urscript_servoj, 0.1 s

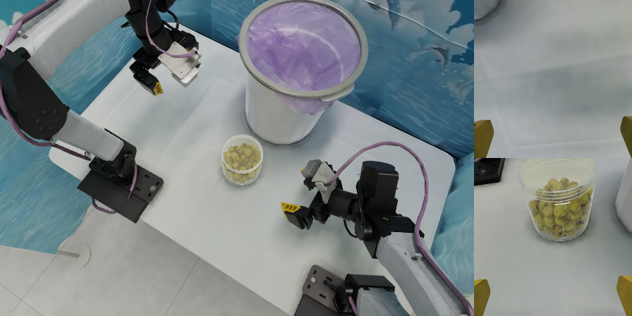R joints 26 62 19 -8 -49 -38, 151 -96 102, 3 86 -50, 99 -8 -7, 94. L joints -3 78 75 -83 9 98, 229 273 202, 7 -17 -98, -98 19 -10, 94. Camera -99 -69 758, 35 18 -92, 49 -87 1
servoj([0.4590, 1.0745, 0.3344, -0.1458, -0.8616, -0.6637]) # right
rq_move(0) # right
servoj([-0.0490, 1.3601, 1.3125, -1.4479, 0.1617, 1.7134]) # left
rq_move(0) # left

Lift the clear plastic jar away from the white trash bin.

servoj([0.4987, 1.2088, 0.2216, 0.4473, -0.9431, -0.4375]) # right
servoj([-0.0940, 1.3724, 1.3093, -1.5141, 0.1246, 1.8097]) # left
